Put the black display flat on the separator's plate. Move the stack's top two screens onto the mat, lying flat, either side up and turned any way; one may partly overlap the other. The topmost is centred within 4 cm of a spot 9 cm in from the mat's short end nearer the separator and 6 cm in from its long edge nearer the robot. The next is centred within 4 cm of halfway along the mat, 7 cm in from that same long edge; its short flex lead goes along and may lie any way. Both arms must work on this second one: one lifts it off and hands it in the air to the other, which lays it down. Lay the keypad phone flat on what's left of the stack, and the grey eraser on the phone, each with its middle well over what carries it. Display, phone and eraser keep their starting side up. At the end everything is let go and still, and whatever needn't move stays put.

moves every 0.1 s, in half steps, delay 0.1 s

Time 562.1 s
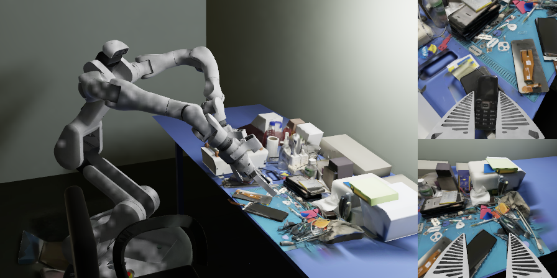C520 R557680604569572507511499401086e418603613 L539704680539590480454501411046e488579765

hold
hold
hold
R518510521501500491494 L500502500
R536520544503502484494 L500506500
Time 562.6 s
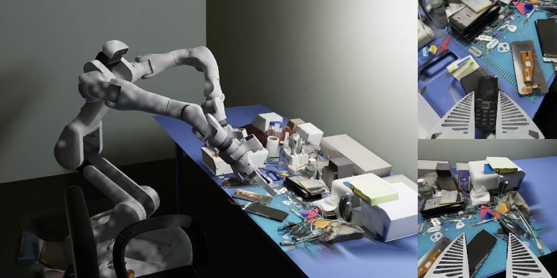C520 R559680605571570507511499401083e418604613 L539704679540590480454500411046e488578765

R528522541504502488488 L500506500
R530524540502500489488 L500504500500498500517
R540526545501502487488 L503502501500498500517e494492489
R542534557503500486488 L501502502500500500512e494490489
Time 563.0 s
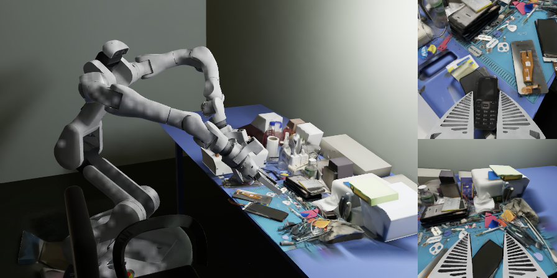C520 R566684613578563507510499400064e418609613 L538706680539590480455500411060e488578764

R528524541503500490488 L503494497
R528524541502502489488e506542511 L501496497
R538522550503504484488e510550516
R535542560501502487488
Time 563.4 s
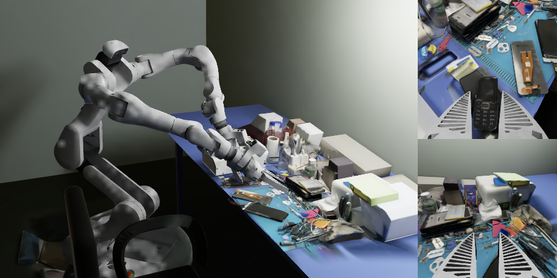C520 R573687621583556507509499400045e420615615 L539704679540590480455500411061e488577763

R522528543501500491488
R529522543500502487493 L500484500
R538524546500504483500 L500468500
R537532559503502484500 L498464501
